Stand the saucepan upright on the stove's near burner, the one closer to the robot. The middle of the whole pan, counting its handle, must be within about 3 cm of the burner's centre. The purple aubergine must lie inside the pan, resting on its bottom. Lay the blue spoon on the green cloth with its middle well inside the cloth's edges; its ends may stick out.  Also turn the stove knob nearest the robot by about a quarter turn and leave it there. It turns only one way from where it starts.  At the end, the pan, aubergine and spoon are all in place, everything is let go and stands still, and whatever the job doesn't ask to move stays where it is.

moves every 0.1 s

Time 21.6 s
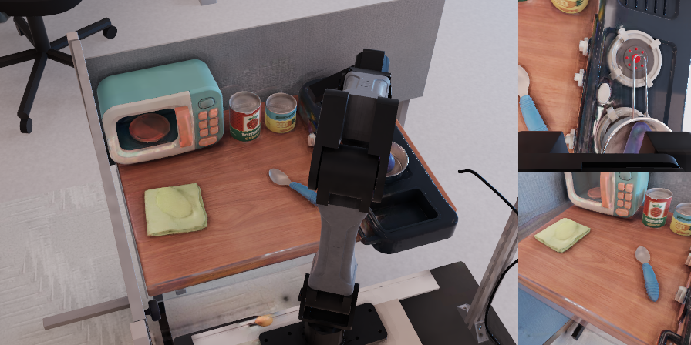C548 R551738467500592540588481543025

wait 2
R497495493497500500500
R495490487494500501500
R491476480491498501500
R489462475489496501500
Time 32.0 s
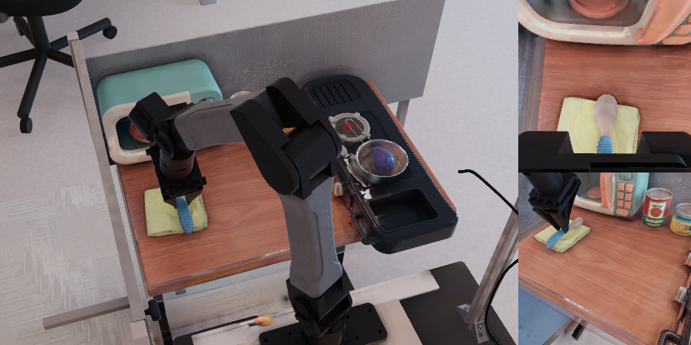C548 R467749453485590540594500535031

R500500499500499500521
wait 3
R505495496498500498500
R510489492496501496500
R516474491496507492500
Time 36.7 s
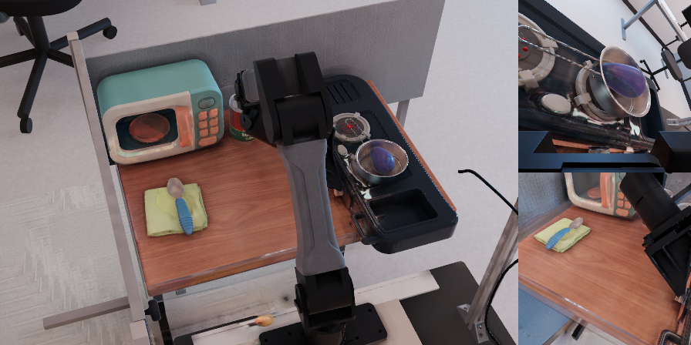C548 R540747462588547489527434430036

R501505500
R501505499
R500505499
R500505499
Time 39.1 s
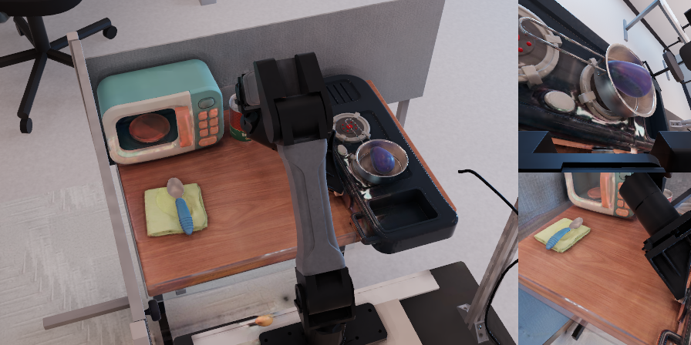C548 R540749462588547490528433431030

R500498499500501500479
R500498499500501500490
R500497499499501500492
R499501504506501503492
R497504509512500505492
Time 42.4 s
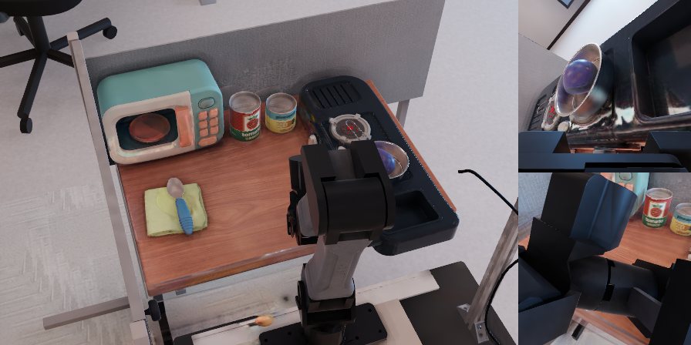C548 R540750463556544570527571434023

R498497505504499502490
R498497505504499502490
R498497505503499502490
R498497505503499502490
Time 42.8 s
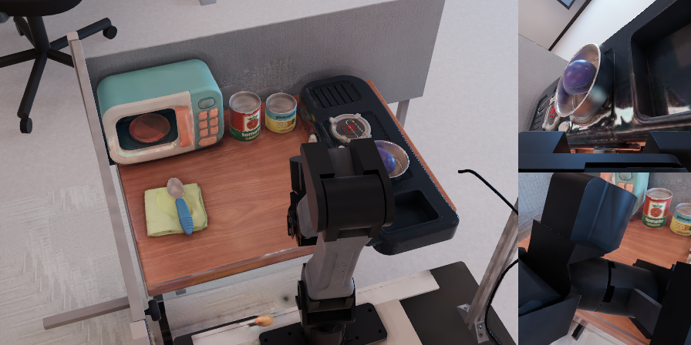C548 R540750463556543570526572435023

R498498504
R498498503
R498498502
R498498502
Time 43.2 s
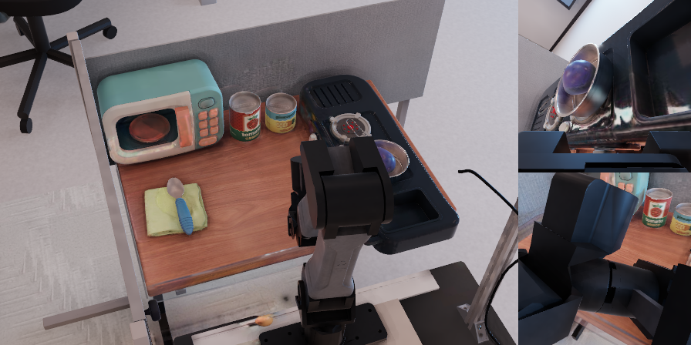C548 R540750463556543571526573436023

R499498502
R499498502
R499498502
R499498502
R499498502
R499498502
R499498501
R499498501
R499498501
R499498501
R499498501
R499498501
R499498501
R499498501501500500515
R499498501500500500515
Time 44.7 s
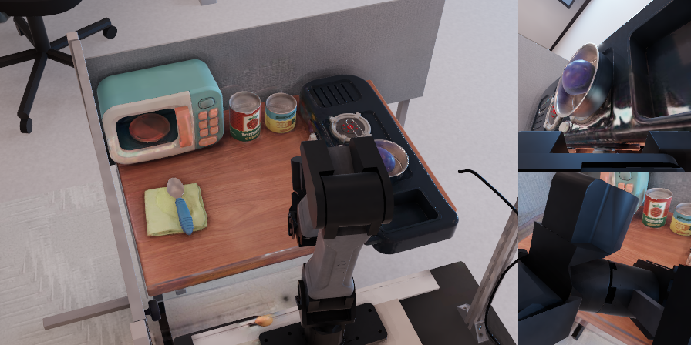C548 R539750463555543571525573436025

R498502495499503500512
R499510485494506498500
R495516473487506495500
R494523462480506492500
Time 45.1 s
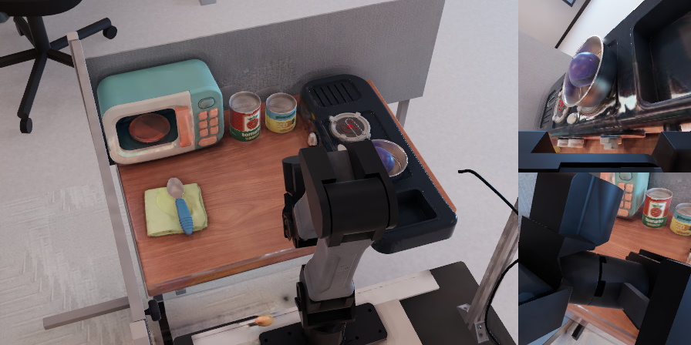C548 R534748463553543573524576439037

R499513457468506486500
R504500456460505481500
R504482470464504482500
R503476476468503483500
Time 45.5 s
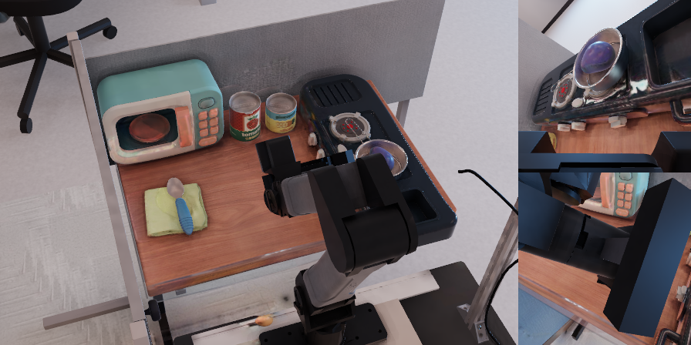C548 R528742462555552565527563427037

R503481481475502485500
R505489485482502487500
R511504482484502488500
R514510481485502488500
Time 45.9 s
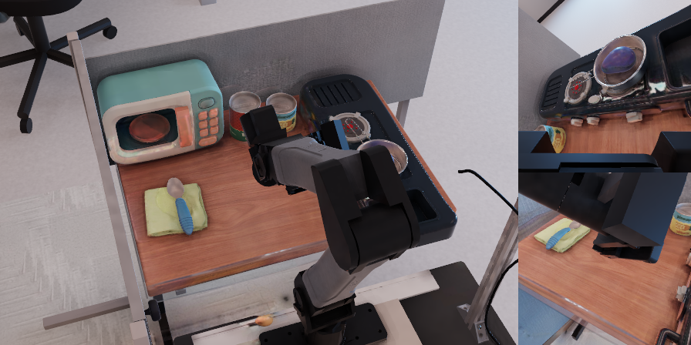C548 R525735463556556562529556423037

R514510482488502489500
R513508485490502490500
R512506487491502491500
R511506488491502491500
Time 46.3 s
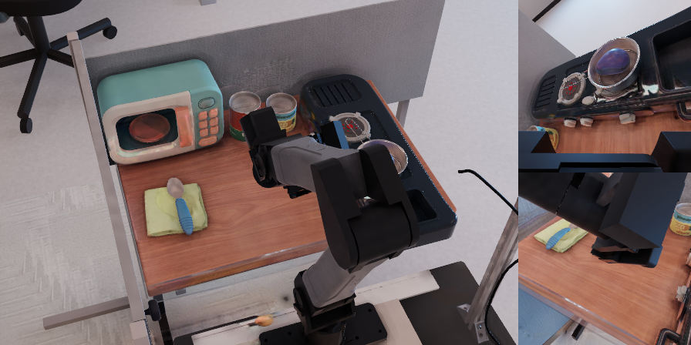C548 R526736461558556559530553420037

R510505489492501492500
R507503491494501494500
R505502493496500496500
R503502496497500498500
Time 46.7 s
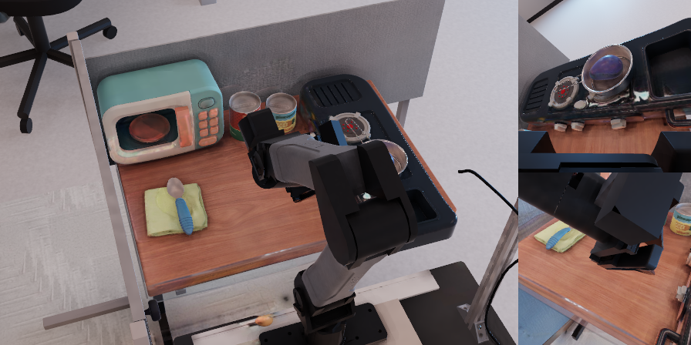C548 R528736459562556556532547418037

R501501498
hold
hold
hold
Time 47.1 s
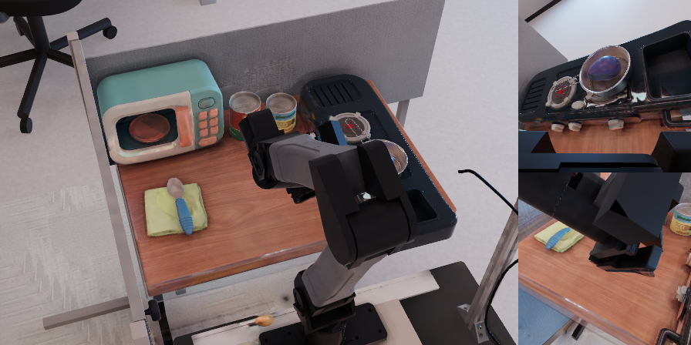C548 R528737458562556555532546417037

hold
hold
hold
hold
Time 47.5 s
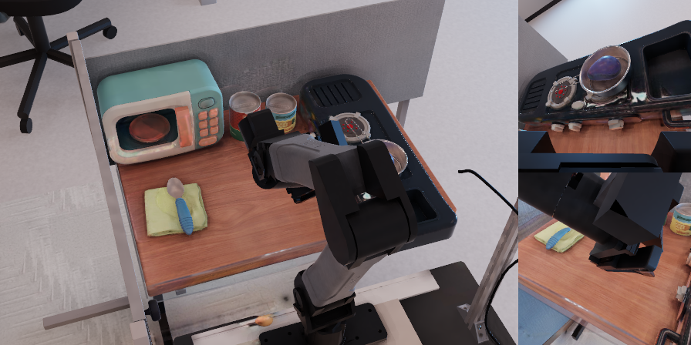C548 R528737458562556555532546417037

hold
hold
hold
hold
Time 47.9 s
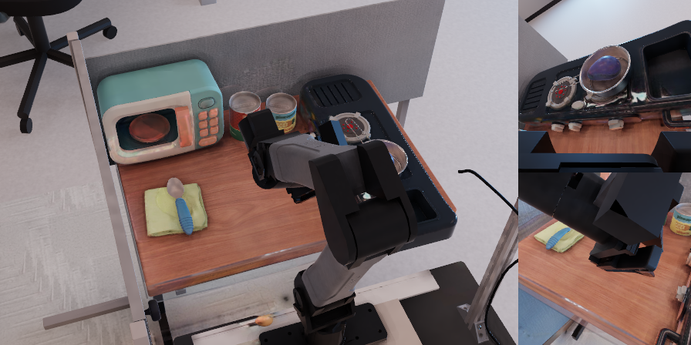C548 R528737458562556555532546417037

hold
hold
hold
hold
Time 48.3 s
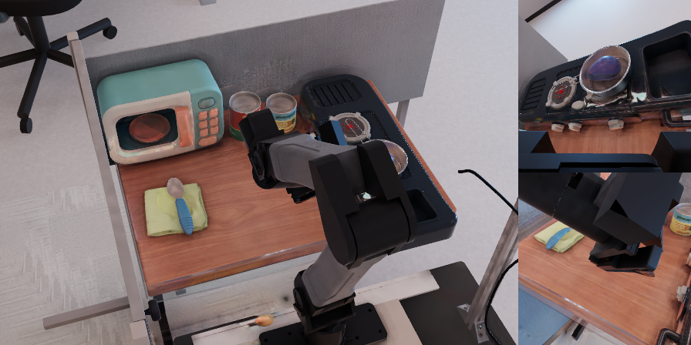C548 R528737458562556555532546417037

done
